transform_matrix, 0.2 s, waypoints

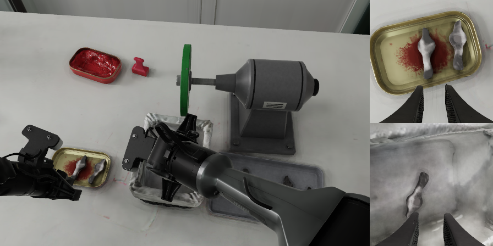R 318 2 78, 43 -1 -90, 88 -20 43, 23. L 255 241 48, 37 -20 -91, -31 -95 9, 21. Camera 1 -38 724, 53 6 -85, 10 -99 0
right matrix: 0.189 0.882 0.432 0.318 0.979 -0.202 -0.015 0.002 0.074 0.426 -0.902 0.078; gripper: 0.023
left matrix: 0.876 -0.308 0.370 0.255 -0.248 -0.948 -0.202 0.241 0.413 0.085 -0.907 0.048; gripper: 0.021

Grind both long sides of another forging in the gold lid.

right matrix: 0.190 0.882 0.431 0.318 0.979 -0.201 -0.020 0.002 0.069 0.426 -0.902 0.078; gripper: 0.024
left matrix: 0.865 -0.295 0.407 0.264 -0.237 -0.953 -0.187 0.247 0.443 0.065 -0.894 0.055; gripper: 0.022
